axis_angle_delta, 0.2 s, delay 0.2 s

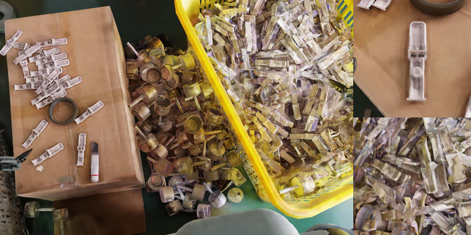R 421 -448 192, 75 32 -57, 40 -92 2, 101. L 410 457 93, 53 -48 -69, -68 -73 -1, 101. Camera 108 60 1105, 27 -5 -96, -18 -98 0

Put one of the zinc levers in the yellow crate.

left position: -0.2 0.2 -0.5; rotation: 0.35 0.87 -0.35 1.4
